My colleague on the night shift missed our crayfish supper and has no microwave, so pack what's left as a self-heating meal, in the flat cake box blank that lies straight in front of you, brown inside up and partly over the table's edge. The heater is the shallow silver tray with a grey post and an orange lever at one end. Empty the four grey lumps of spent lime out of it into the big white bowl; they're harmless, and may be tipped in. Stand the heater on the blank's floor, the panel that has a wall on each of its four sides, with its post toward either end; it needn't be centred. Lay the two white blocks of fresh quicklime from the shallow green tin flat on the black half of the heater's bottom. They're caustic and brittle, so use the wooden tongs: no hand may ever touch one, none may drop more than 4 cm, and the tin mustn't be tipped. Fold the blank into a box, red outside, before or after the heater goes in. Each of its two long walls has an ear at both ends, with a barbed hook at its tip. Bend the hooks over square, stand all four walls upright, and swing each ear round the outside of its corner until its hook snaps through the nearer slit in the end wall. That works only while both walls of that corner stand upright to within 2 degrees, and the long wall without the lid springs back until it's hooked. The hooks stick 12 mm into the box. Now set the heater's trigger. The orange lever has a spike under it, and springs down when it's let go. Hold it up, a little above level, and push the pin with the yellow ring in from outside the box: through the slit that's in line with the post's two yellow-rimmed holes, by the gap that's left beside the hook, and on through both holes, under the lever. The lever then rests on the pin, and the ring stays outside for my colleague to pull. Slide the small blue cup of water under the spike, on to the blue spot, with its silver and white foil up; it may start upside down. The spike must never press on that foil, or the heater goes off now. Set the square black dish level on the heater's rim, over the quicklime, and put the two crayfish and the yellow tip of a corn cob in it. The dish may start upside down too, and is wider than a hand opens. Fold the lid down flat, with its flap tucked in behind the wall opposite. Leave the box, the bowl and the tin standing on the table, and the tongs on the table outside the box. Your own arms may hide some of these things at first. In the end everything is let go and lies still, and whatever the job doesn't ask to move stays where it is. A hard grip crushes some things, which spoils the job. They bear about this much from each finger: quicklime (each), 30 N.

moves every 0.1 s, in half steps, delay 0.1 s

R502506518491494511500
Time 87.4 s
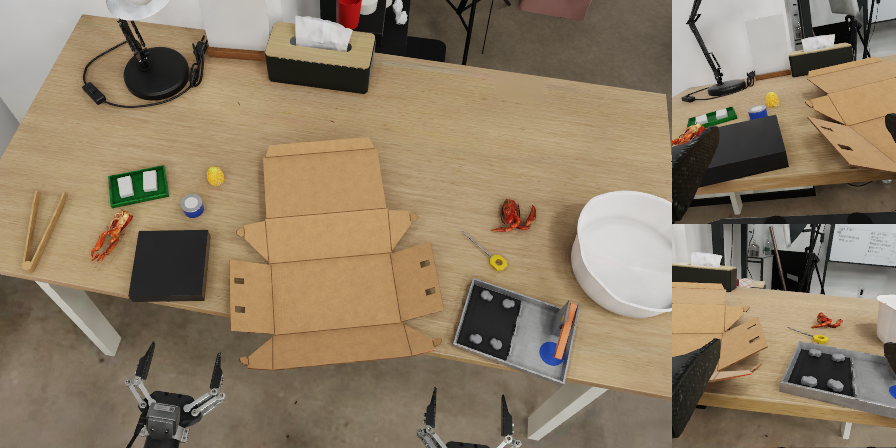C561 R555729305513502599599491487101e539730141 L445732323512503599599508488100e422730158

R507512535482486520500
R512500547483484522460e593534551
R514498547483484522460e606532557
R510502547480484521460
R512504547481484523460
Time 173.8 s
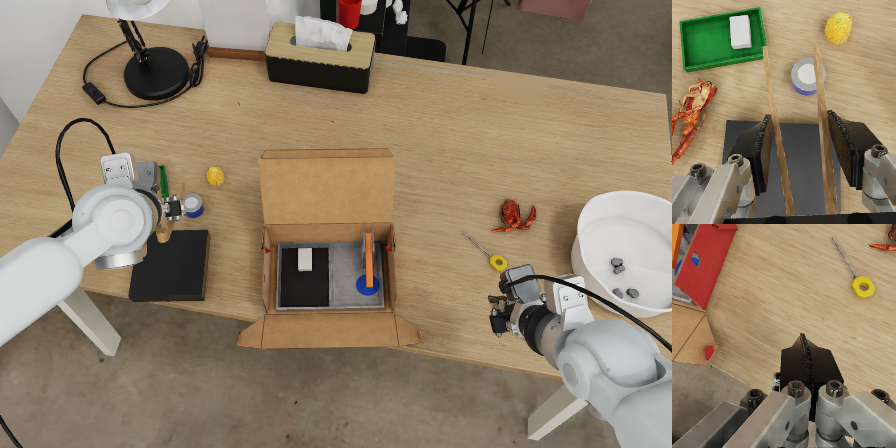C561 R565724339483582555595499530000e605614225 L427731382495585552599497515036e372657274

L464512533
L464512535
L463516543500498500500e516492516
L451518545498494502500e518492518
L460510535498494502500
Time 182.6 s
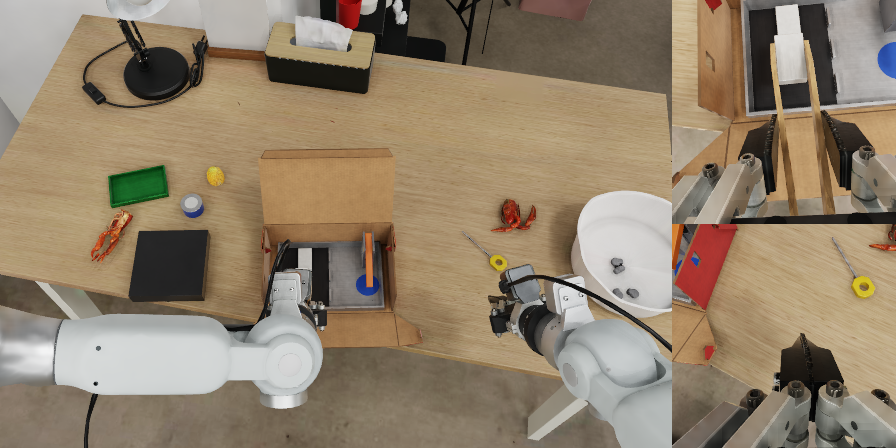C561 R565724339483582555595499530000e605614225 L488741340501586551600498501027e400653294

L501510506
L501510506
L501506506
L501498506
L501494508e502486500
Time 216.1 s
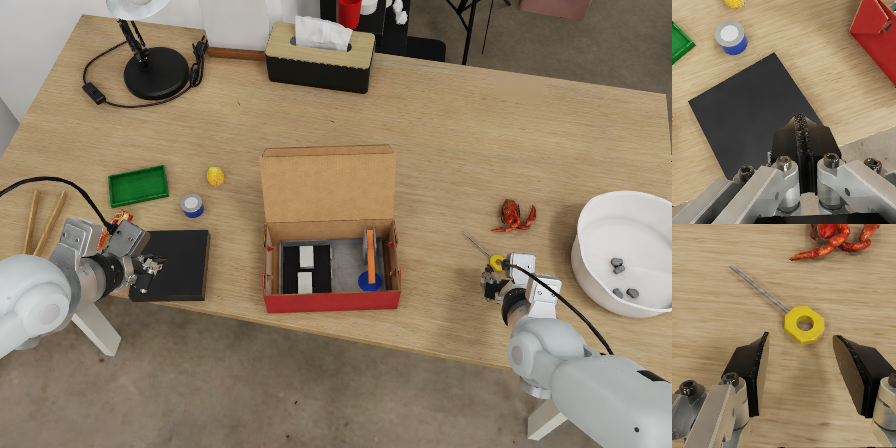C561 R580754367505570571600500493044e606642250 L432727354526582551590499456000e357642246

R507514511
R503514510
R502512512
R502510512
R501512510
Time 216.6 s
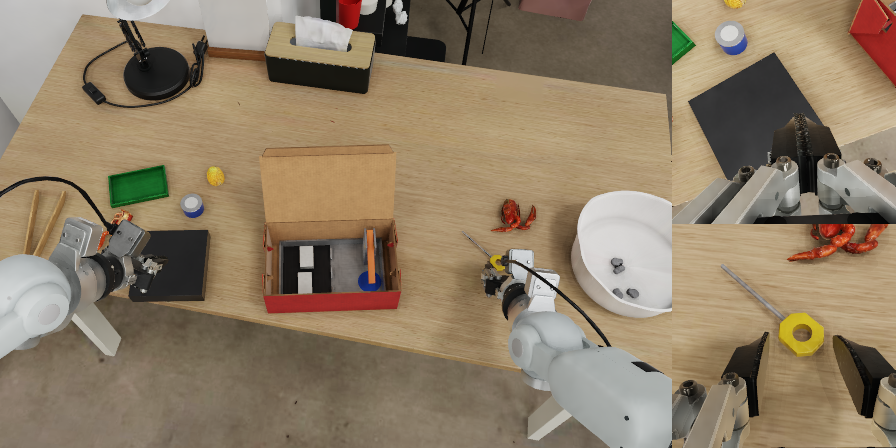C561 R581757370505570571600499494044e604644253 L432727354526582551590499456000e357642246

R503512510
R501510510
R503504506500500500460
R500500502500500502460e505508495
R502500500500500500466
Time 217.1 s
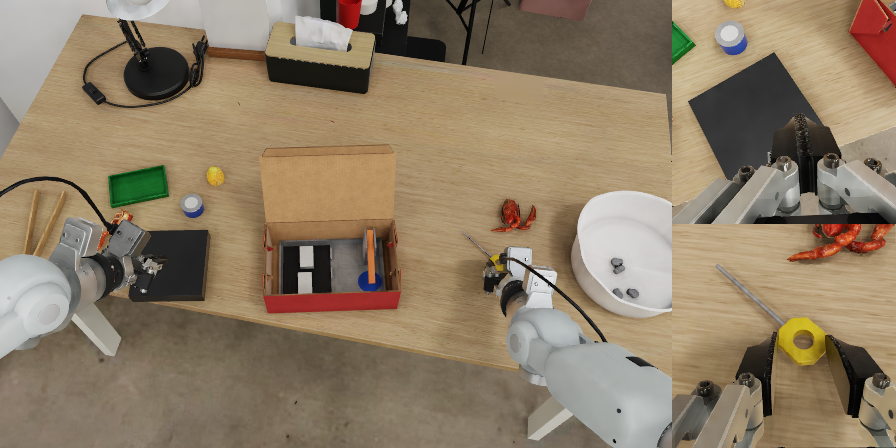C561 R581759372505570571600499494032e603646255 L432727354526582551590499456000e357642246

R504502499500500500469
R502502500500500500469
R502500500500500500469
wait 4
R500484500500492500490 L530502498500496500500
R498468500500486500490 L558504497500490500500
R504460501500484500490 L575508490502492502500
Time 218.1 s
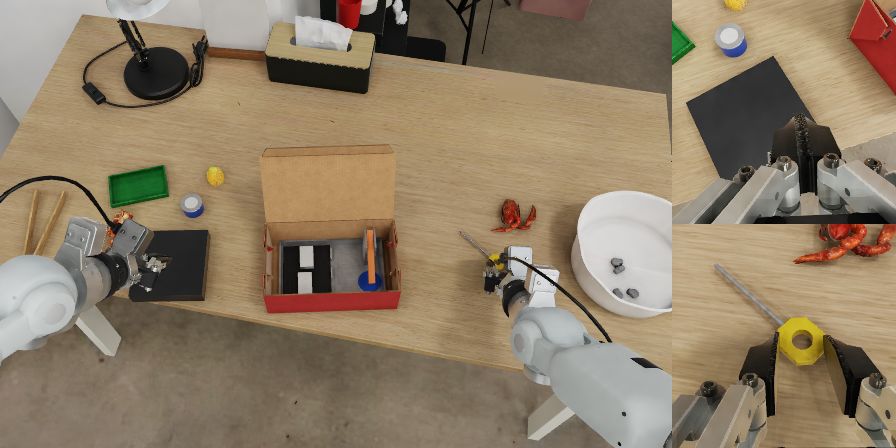C561 R581757372502570571600500498031e605645254 L435726355525581552591498459000e359640249

R496468501500480500490 L573510489502492502524
R496474501500476500490 L575510486500492500524e547462554
R494476501500476500490 L575508490500492500519e552466556
R493478505502478498490 L571508491502492502506
R485482506502476498490e507504493 L573510491502492502500
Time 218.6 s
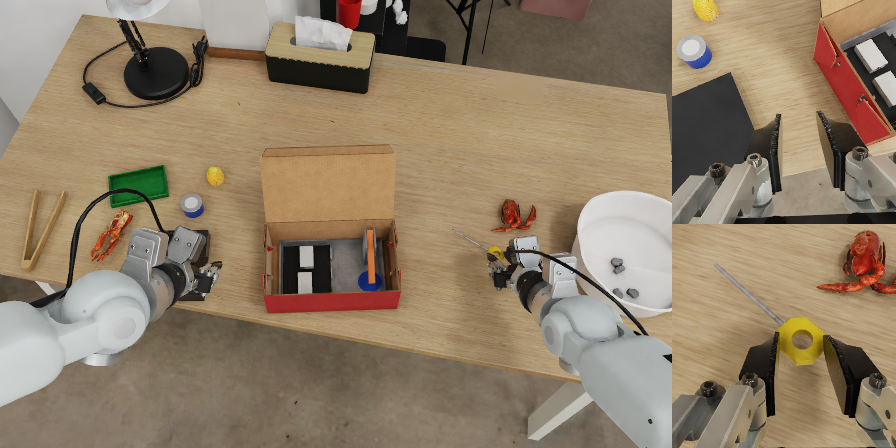C561 R578750372487570570598500519031e607642250 L453727353520580556595499468022e370631262

R482486502500474500490e505506495 L575510488500492502500
R483484506500476502490 L575510490500492500500
R483486506500476500490 L575508490502492500500e556508557
R480488505500476498490 L572508493502492502500e556516555
R480492505500476498490 L576508492500492500500
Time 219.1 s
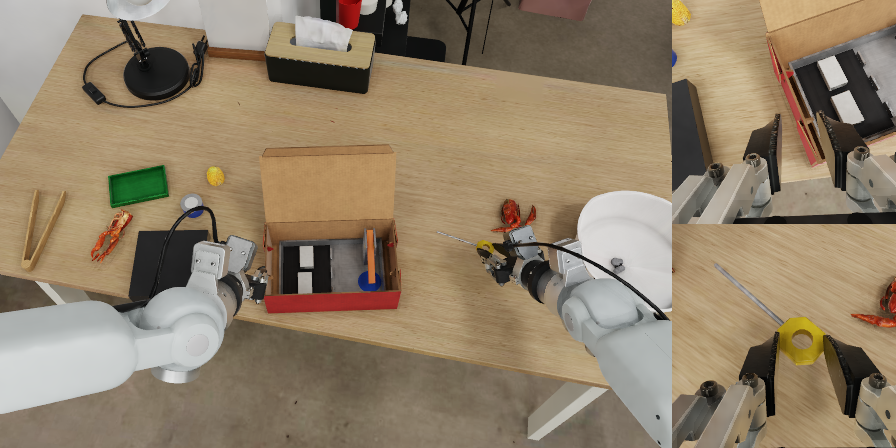C561 R572745373471570565591500541031e606642250 L471729352514579559597500477023e385629276

R478492505500474500490 L576508494502490500500
R480492505500476500490 L572508495502490500500
R482494504500476498490 L574510493502492500500e561536549
R476496503502474498490e490516517 L574508497502490500500e559550549
R478496503502476500490e492520517 L576510492500490498500
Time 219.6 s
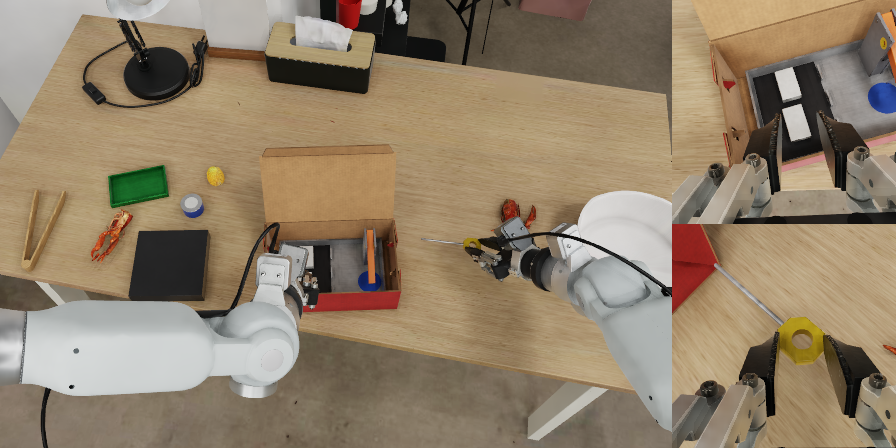C561 R565743373456570556579500562031e603642254 L489730350508578562599501486023e403632289

R472496504500480502490 L576510492500490498500
R466498504500484500490 L574510495502490500500e573544535
R462498503502484500490 L572512495502490500500e571554533
R478500501502490500490 L574520493500490498500
R494500503 L566522496502490498500
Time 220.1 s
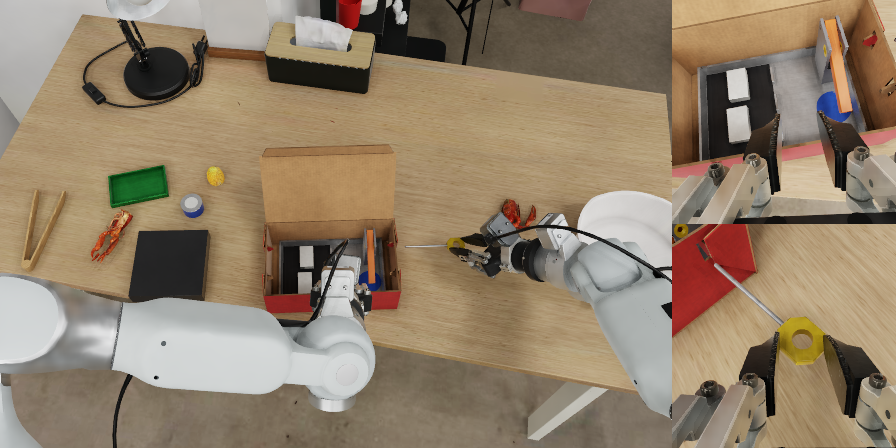C561 R558743373448570549568500573031e601645258 L508733349503577564600500495023e421642298

L556522497502490500500
L538518499500492500500e544538511
L521520509e521542509
L508526515498496500500
L504526514500496500500
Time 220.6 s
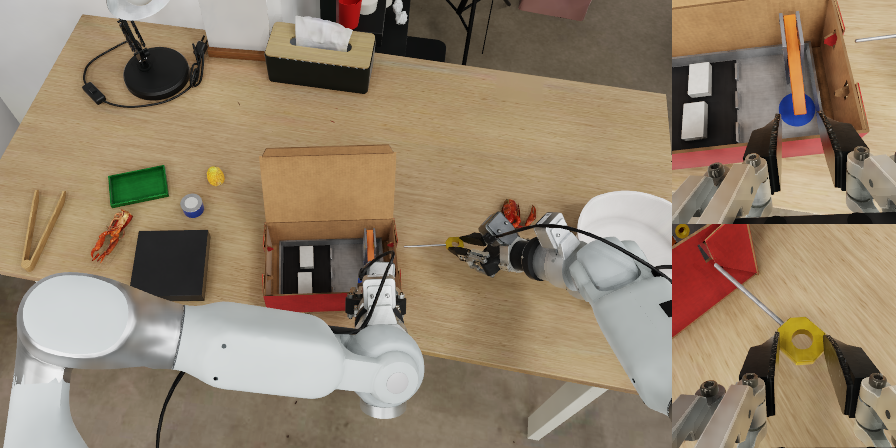C561 R557743374448570549567499574031e600645259 L518737349500576565600499501023e433649301

L505520511
L501518510
L501514510500496500500
L501514510
L503516508
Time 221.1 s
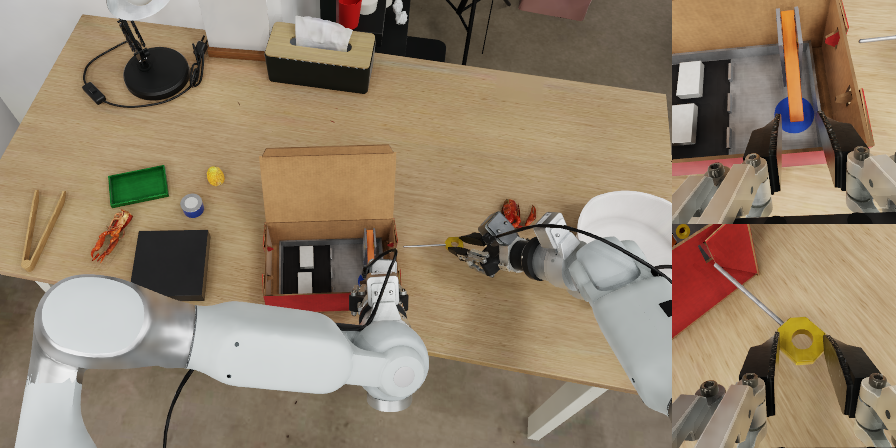C561 R557743374448570549567499574031e600645259 L520741352499576565600499503023e436652301

L499516508
L501510504
L498504502e500514502
Le500512502
L498504498
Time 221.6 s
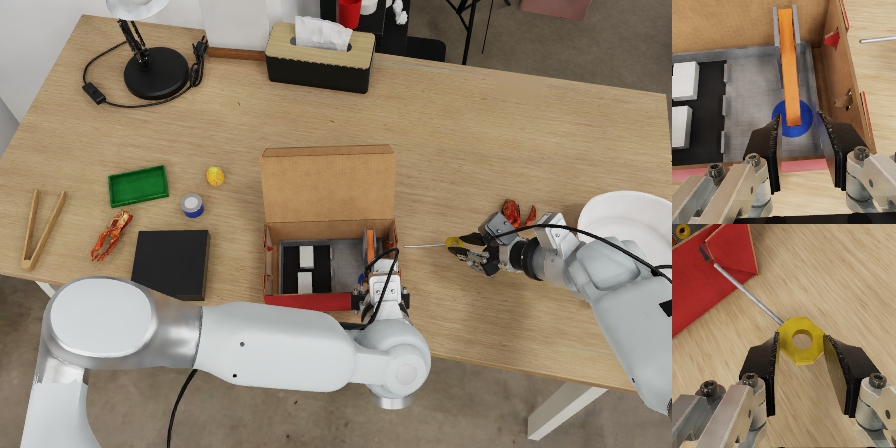C561 R557743374448570549567499574031e600645259 L520743353499576565600499504023e437654301

hold
hold
R496500501 L495512511
R490500501498502500490 L495522521500498500500
R492500501 L495528525
R494500499 L497528523
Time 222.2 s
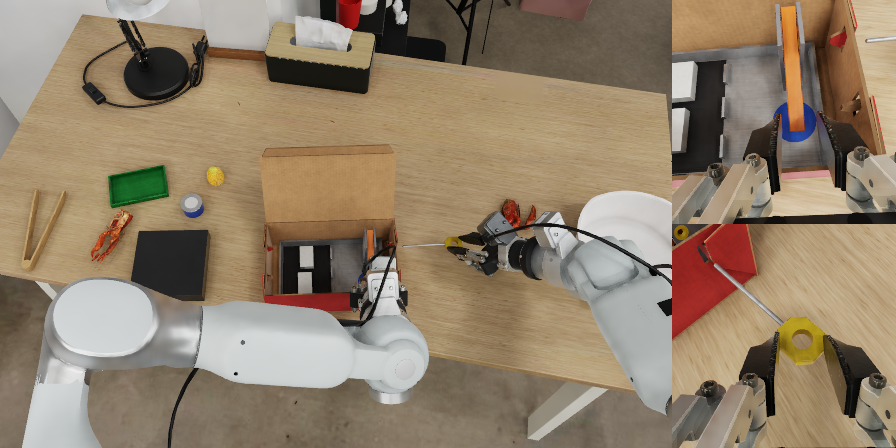C561 R557743374448570549568500573031e600645259 L519745356498576565600499505023e437656302

L499526520
L499526520
L500516512500500502476
L501506504500500502476e502514502
L502502498500500500486e498512500
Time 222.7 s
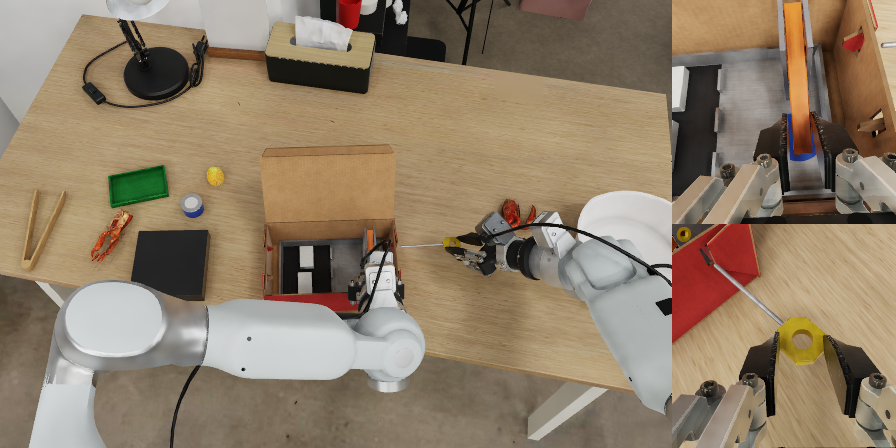C561 R556743374448570548568500573031e600645259 L519750360497576565600499505013e438659302

L502504498498500498489
L502504498498500500489
L502502498500500500489
L501494494488500500490
L501488492474500499490
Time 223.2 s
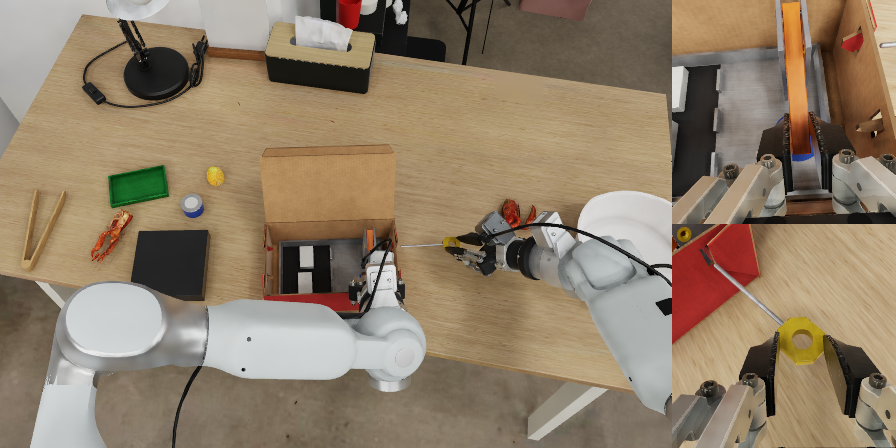C561 R556743374448570548568500573031e600645259 L519750360497577564600499505012e437660302

L499488496482500498490
L500484502486498498490e486516502
L502484500482500498490e488522502
L502482502481498496490
L500482502484498498490
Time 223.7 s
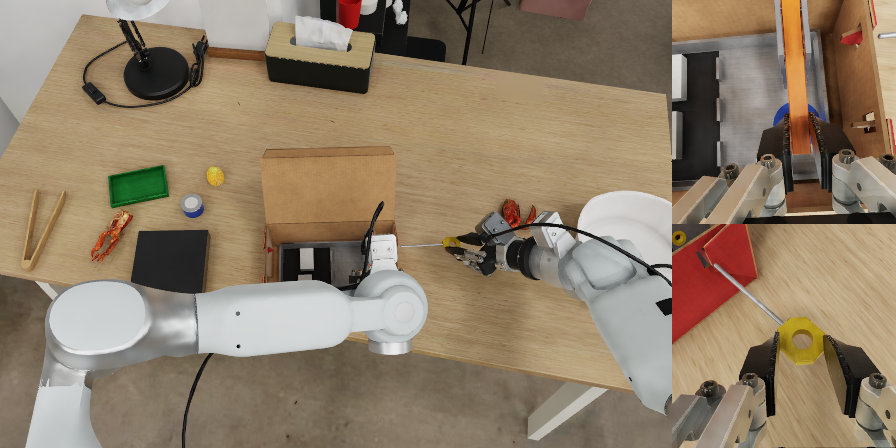C561 R556743374448570548568500573031e600645259 L519748358498587548600500505012e435662302

L500482502482498498490
L499482504482498498490e500520500
L499486506490500499490e500522500
L503492506
L501494504
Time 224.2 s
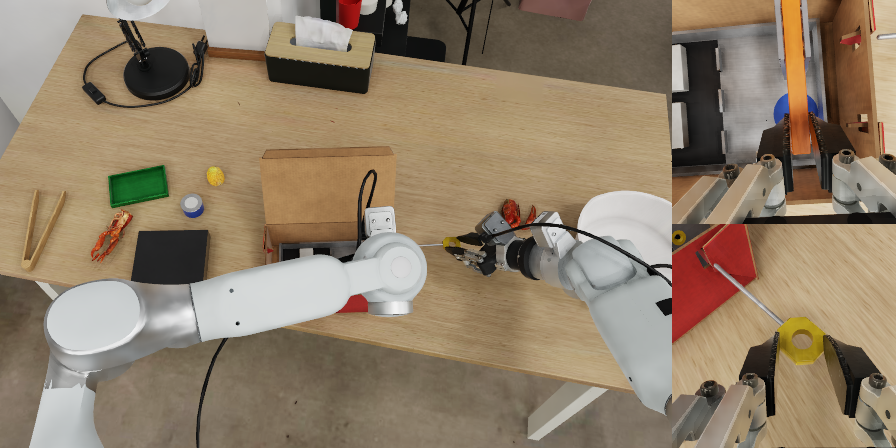C561 R556743374448570548568500573031e600645259 L519745357498593536600500505012e435664302

L501494504
L501494504
L501494504
L501496504
L499496504
hold
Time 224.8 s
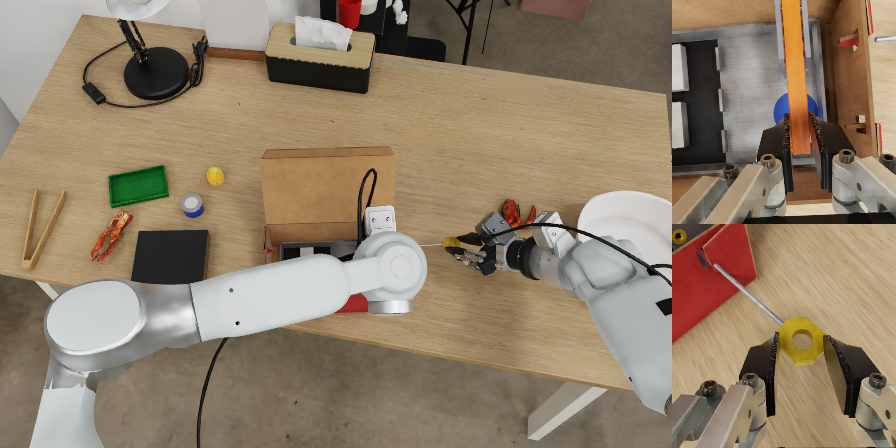C561 R556743374448570548568500573031e600645259 L519745357499593536600500505012e435664302

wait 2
R500500498
R499498496
R499498494
R499500492
R495502495
R489502495
R488502500
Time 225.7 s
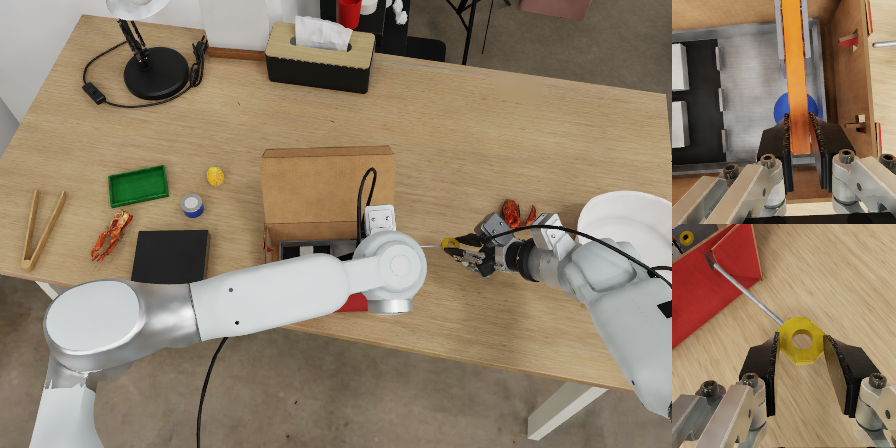C561 R555742373448570549568500573031e600644258 L519744358499593536600500505012e434664302

R484502504
R490502503
R490502501
R488502500
R482502498
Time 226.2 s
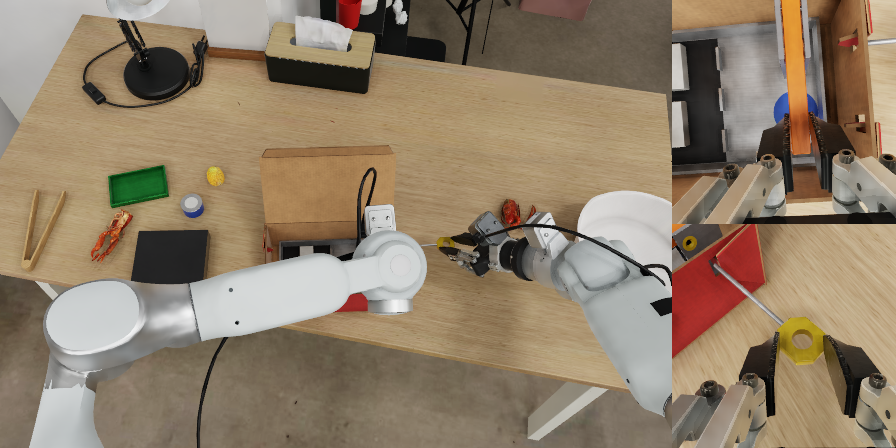C561 R553743373448570549568500573031e600644259 L519744358499593536600500505012e434664302

R480500499
R484500498
R486500498
R484500498
R484500500
